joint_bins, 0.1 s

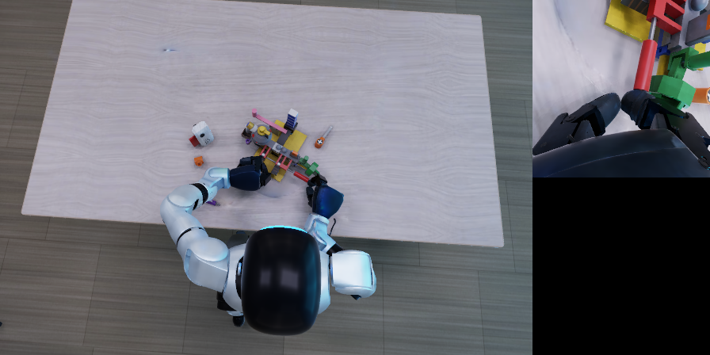R joints -3 -22 46 -13 -30 51 -56, 233 -106 30, 50 33 -80, 87 -24 44, 0, tips -14 87 123, -12 93 121, -51 51 54. L joints -55 44 -97 30 80 30 65, 299 57 43, 78 -33 -53, -40 -92 -1, 18, tips 1 69 126, 2 95 130, 43 43 56. Camera 31 27 996, 23 1 -97, 3 -100 0

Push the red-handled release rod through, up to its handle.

127 129 128 128 128 129 128 0 128 128 128 128 128 128 128 128 128 128 128 128 128 128 128 128 0 128 128 128 128 128 128 128 128 128
